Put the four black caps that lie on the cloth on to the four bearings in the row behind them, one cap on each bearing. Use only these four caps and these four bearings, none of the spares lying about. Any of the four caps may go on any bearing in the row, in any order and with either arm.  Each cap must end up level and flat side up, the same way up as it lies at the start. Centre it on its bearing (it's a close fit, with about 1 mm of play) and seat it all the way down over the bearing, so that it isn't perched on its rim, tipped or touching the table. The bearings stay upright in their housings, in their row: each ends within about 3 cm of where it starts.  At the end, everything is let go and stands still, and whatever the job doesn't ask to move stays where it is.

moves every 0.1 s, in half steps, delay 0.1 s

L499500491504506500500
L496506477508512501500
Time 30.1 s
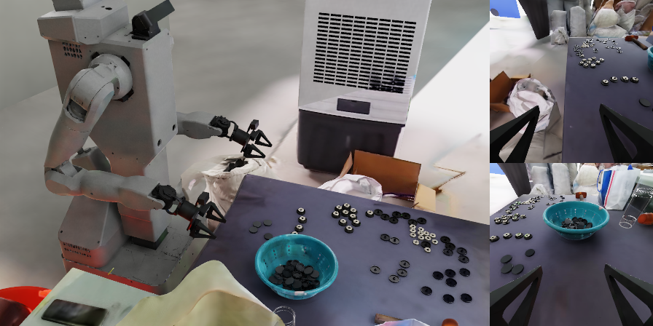C534 R481793579587537467465499406089e334779640 L527788694588534467465502406089e377781746

L494506464518524503500
L493508450526536503500
L495504440538548501500
L497500433546558502500
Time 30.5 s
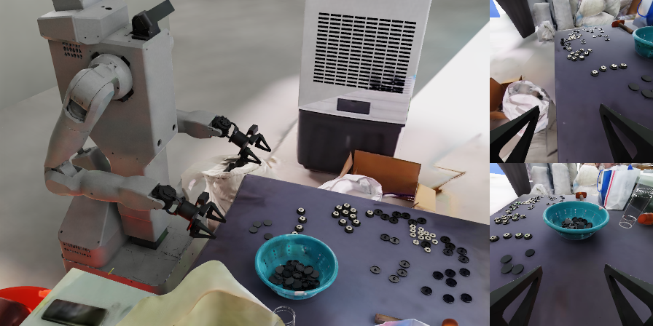C534 R481793579587537467465499406089e334779640 L524791685579543455446514417089e384781756

L494502425552566502500e674484629
L490506413561576503500e714470631
L488510406569584504500e759454624
L488510400578594503500e799434609
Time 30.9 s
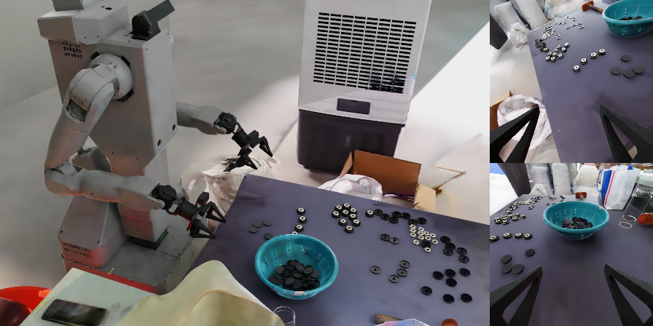C534 R481793579587537467465499406089e334779640 L522790673563553444424527441089e404780769

L490514396584600504500e834416584
L490518396592608505500e861396551
L487522391603616504488e884378513
L487526386614626504488e903362473
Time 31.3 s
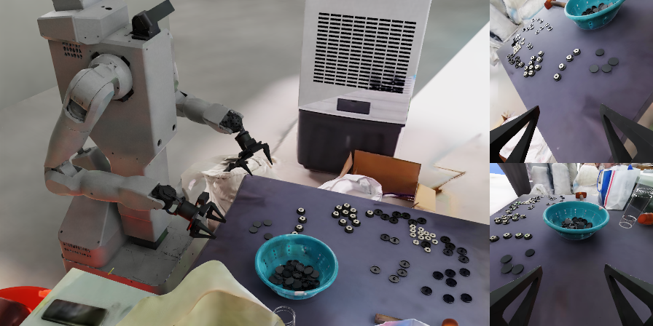C534 R481793579587537467465499406089e334779640 L519789659546563437411534469084e426777775

L489530381625636504479e917348425
L489534376638648502486e926336377
L493540371649660500481e929324329
L493546365661674498488e929310278
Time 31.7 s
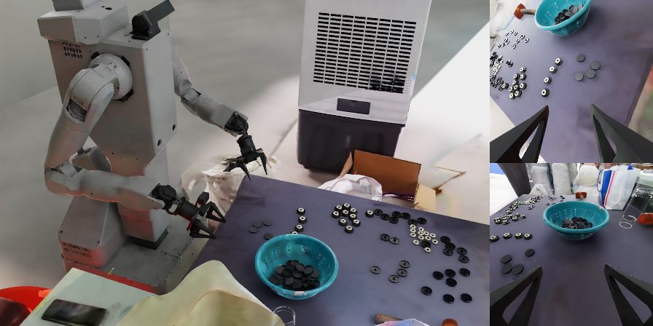C534 R481793579587537467465499406089e334779640 L515789646531570435407536494057e444774773

L495556364668678496490e916304243
L500564363673682494500e901294210
L505574372672678492500e876296201
L511584378669672488500e853298190
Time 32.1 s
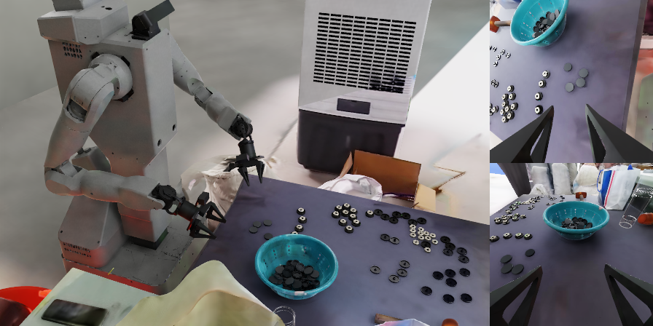C534 R481793579587537467465499406089e334779640 L510790634516577438408534518047e462770767

L519600396663662486500e821308199
L525614409656652483500e793320208
L535626428650640481500e762332222
L541634443640628480500e731346236
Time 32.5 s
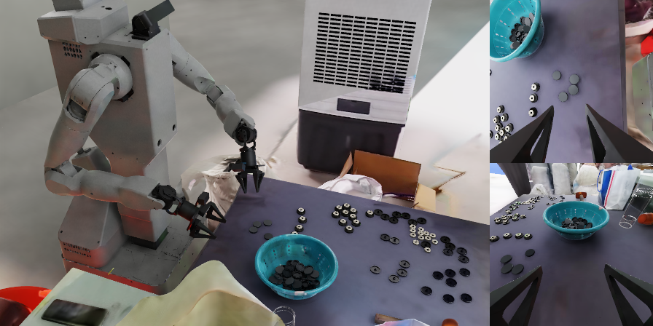C534 R481793579587537467465499406089e334779640 L507794628506583445413531538047e474765760

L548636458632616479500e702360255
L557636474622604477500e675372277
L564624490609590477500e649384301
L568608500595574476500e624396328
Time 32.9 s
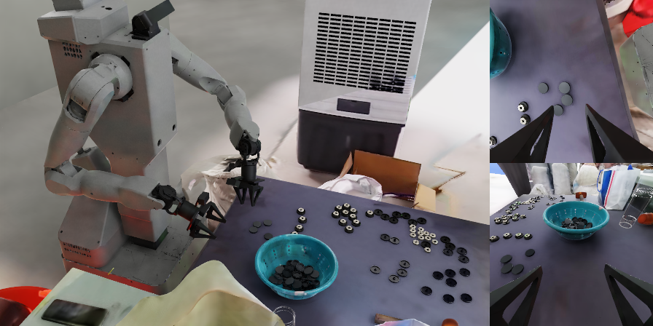C534 R481793579587537467465499406089e334779640 L504805621495593464426521565047e487759747

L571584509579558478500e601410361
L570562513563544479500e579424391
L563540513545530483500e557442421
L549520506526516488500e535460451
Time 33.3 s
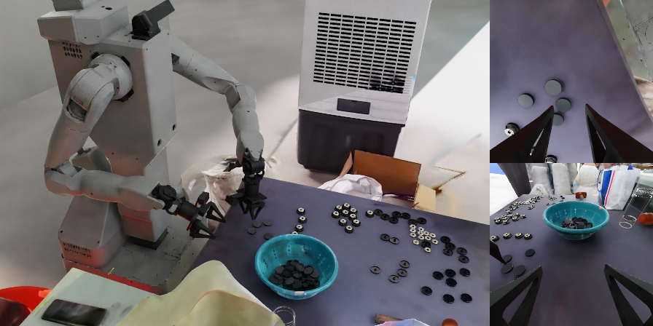C534 R481793579587537467465499406089e334779640 L509818622497600496446502584047e496752734

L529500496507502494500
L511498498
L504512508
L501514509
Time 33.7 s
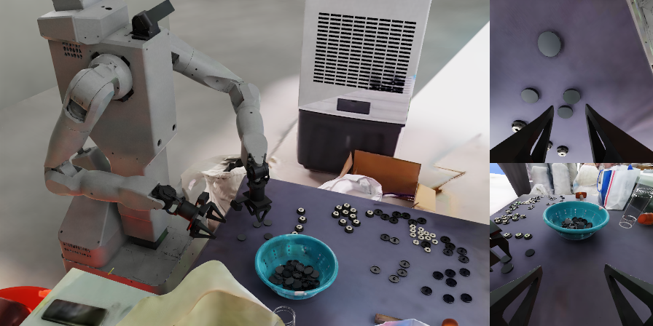C534 R481793579587537467465499406089e334779640 L513817620500600498448502585047e500748728

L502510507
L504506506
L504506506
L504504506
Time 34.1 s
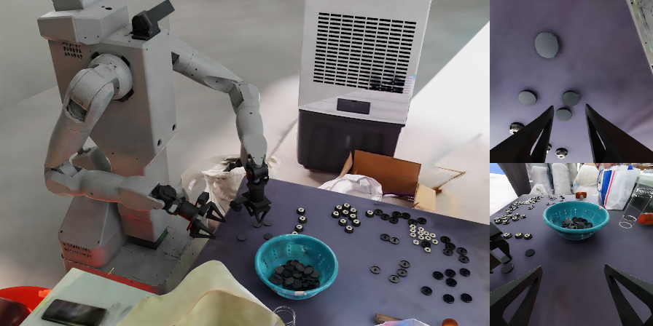C534 R481793579587537467465499406089e334779640 L513818621500600498448502585047e500748728

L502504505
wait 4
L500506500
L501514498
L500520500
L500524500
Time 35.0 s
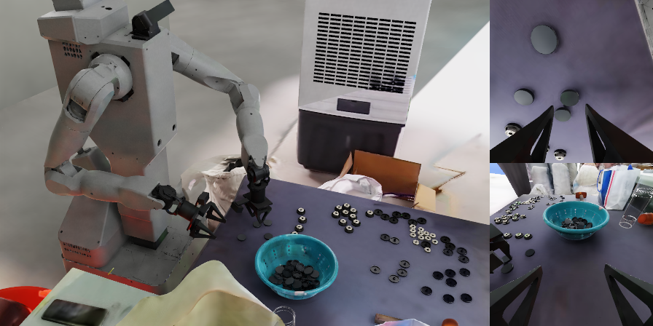C534 R481793579587537467465499406089e334779640 L514821622500600499447501585047e499749728

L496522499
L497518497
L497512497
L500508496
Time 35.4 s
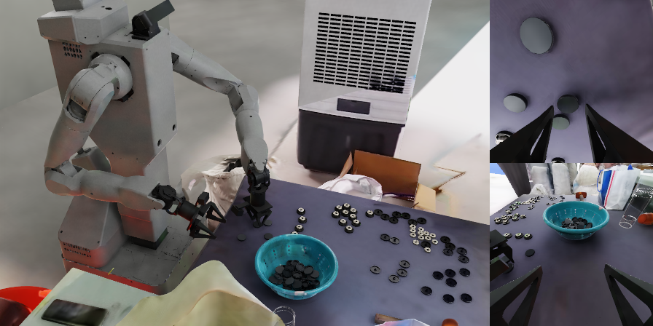C534 R481793579587537467465499406089e334779640 L514824622499600499447501585047e498750728

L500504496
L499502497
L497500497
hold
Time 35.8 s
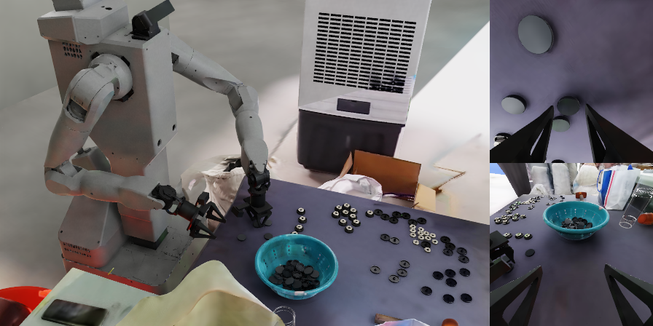C534 R481793579587537467465499406089e334779640 L514825622500600499447501585047e498750728

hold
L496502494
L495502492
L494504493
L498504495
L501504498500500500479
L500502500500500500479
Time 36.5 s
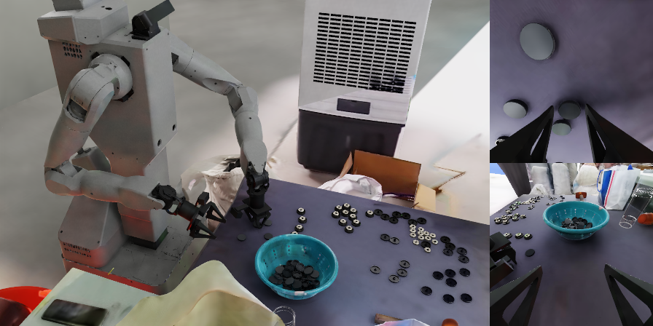C534 R481793579587537467465499406089e334779640 L513825621499600499447501585036e498751727

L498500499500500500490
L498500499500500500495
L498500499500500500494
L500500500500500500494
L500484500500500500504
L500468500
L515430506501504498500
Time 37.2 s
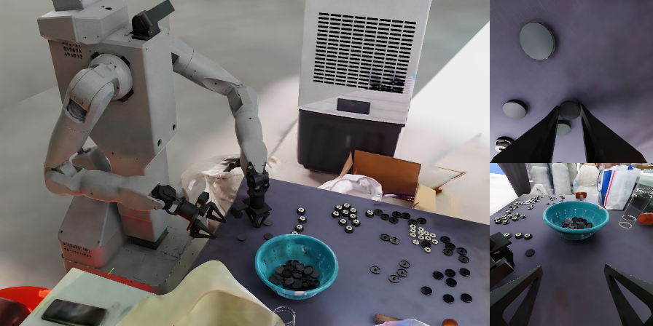C534 R481793579587537467465499406089e334779640 L511824621499600499448500585032e499749727

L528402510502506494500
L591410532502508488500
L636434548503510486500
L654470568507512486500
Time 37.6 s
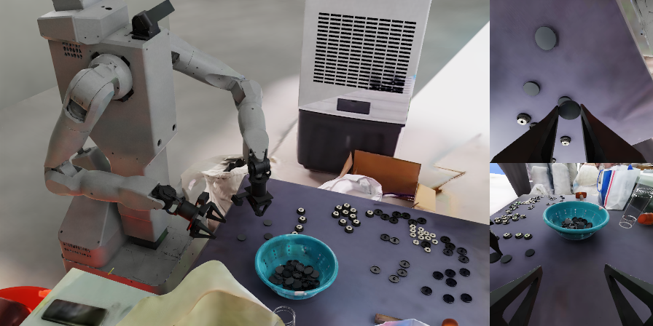C534 R481793579587537467465499406089e334779640 L522809624503600500455501589032e504742730

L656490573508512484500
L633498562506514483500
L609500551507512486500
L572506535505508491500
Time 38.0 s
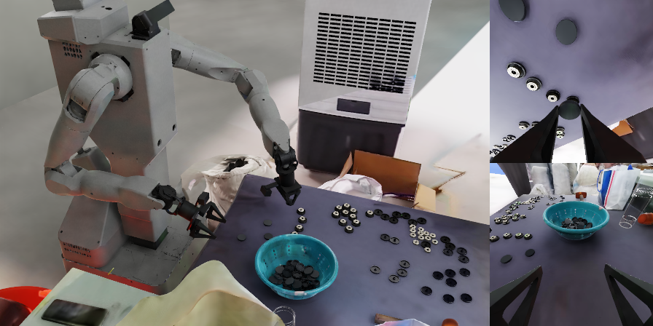C534 R481793579587537467465499406089e334779640 L549809637514599505464501593032e507736735

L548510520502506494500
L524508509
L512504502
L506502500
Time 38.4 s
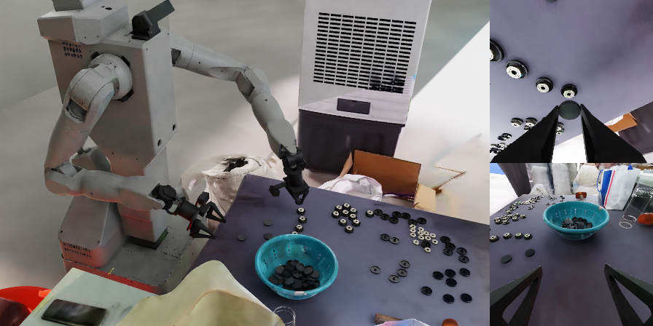C534 R481793579587537467465499406089e334779640 L555812640516598506466500594032e508735736

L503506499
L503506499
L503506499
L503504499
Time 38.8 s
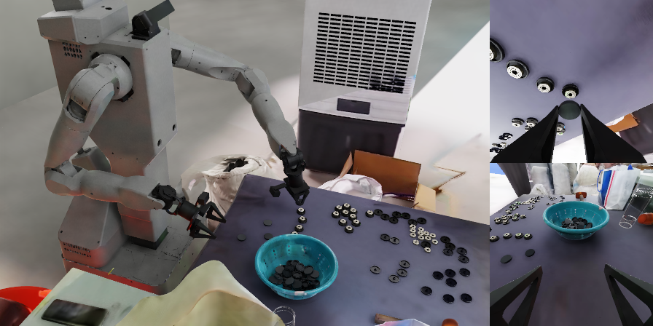C534 R481793579587537467465499406089e334779640 L555813639517598505466501594032e508735735

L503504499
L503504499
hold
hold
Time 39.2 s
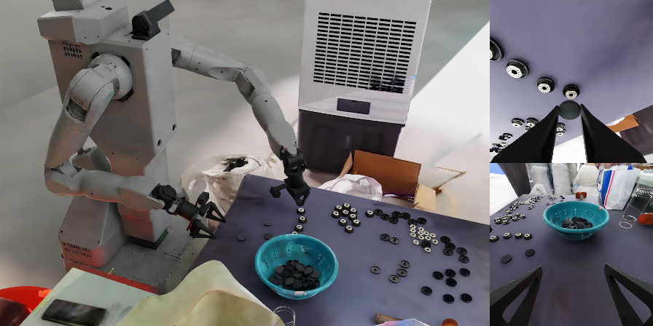C534 R481793579587537467465499406089e334779640 L556813639517598505466501594032e508735735

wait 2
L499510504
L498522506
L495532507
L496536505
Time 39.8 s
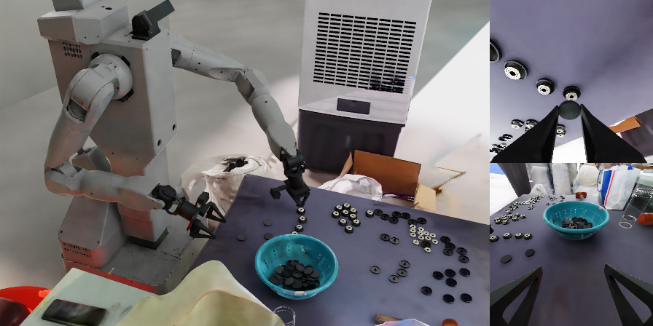C534 R481793579587537467465499406089e334779640 L556818640518598505466501594032e507737735

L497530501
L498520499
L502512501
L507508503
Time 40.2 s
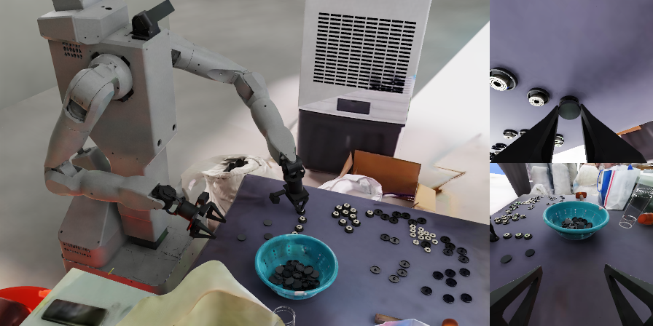C534 R481793579587537467465499406089e334779640 L555821640517598505467501594032e506738734

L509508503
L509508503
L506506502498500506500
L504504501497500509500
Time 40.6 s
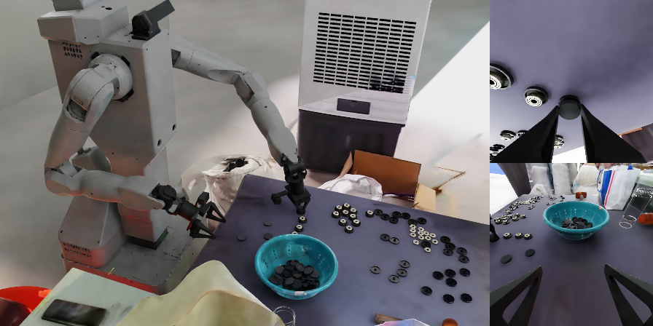C534 R481793579587537467465499406089e334779640 L557823641516599504467501594032e506738733

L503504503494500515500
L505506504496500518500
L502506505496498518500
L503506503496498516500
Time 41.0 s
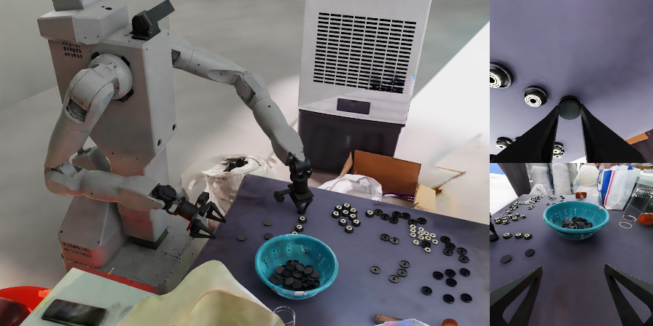C534 R481793579587537467465499406089e334779640 L558823641506600501467501594032e506738733

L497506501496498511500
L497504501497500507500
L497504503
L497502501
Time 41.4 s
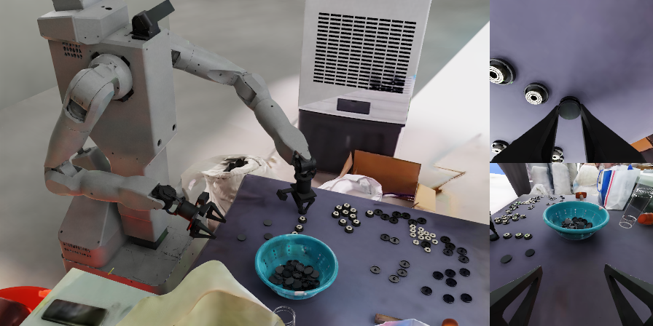C534 R481793579587537467465499406089e334779640 L558823641500600498467502594032e506739732

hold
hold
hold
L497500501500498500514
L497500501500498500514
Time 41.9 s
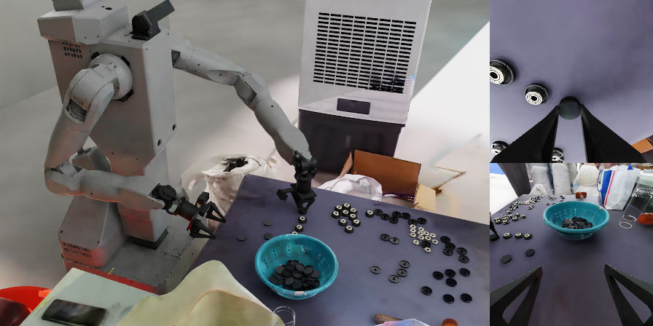C534 R481793579587537467465499406089e334779640 L558823641500600498467502594035e506739732

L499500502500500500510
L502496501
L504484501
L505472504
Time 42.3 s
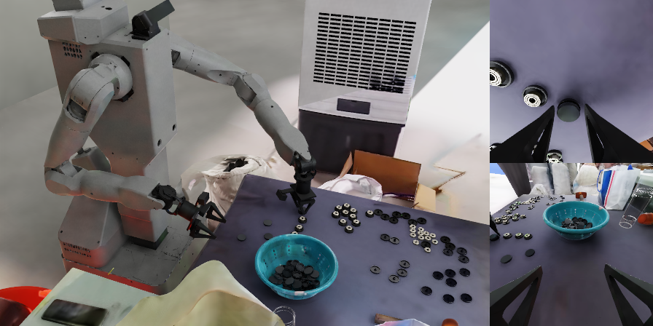C534 R481793579587537467465499406089e334779640 L558824641499600499467501594045e506739733

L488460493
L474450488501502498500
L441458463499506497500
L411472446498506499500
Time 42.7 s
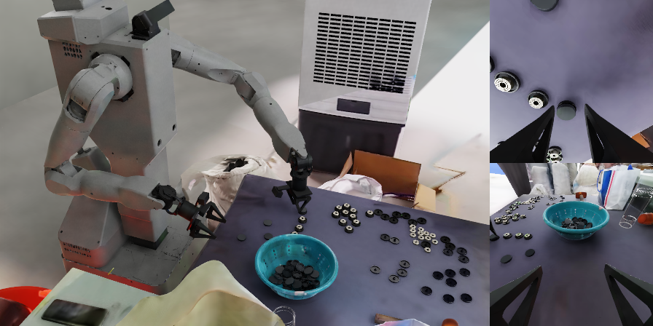C534 R481793579587537467465499406089e334779640 L551817639499600499468501595045e506738734

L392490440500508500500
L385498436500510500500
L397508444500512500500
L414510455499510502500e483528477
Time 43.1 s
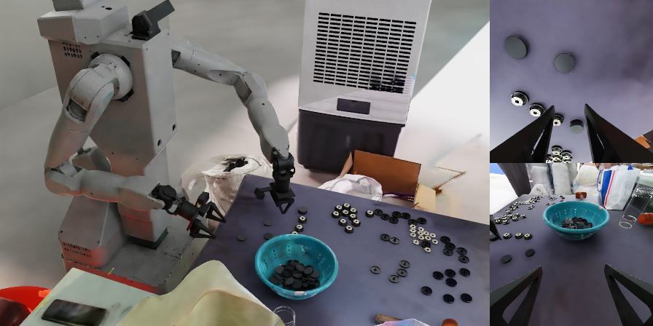C534 R481793579587537467465499406089e334779640 L531815627499600498474501596045e505740731

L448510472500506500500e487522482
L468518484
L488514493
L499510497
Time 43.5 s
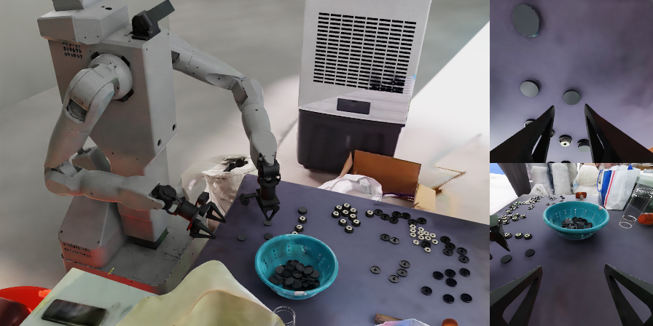C534 R481793579587537467465499406089e334779640 L523817623499600499476501597045e503743728

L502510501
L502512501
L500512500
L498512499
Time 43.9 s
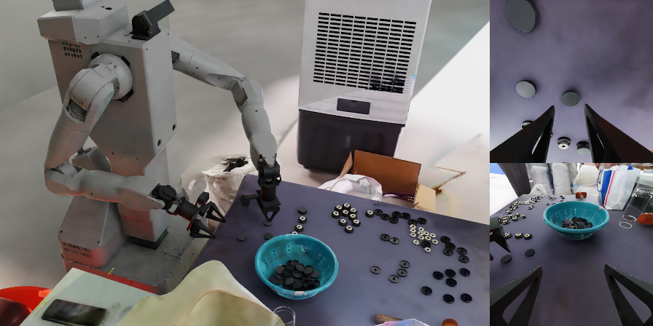C534 R481793579587537467465499406089e334779640 L524819623499600499476501597045e503744728

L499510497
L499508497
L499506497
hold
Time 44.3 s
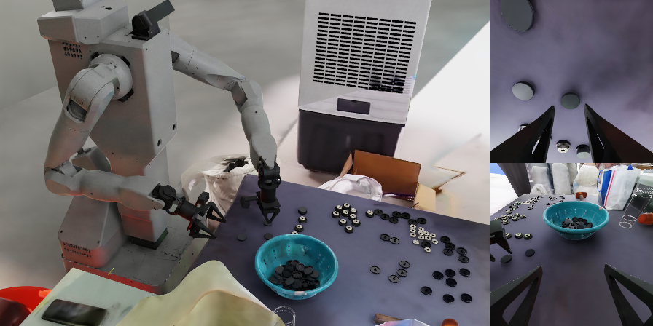C534 R481793579587537467465499406089e334779640 L523820623499600499475501597045e502745728

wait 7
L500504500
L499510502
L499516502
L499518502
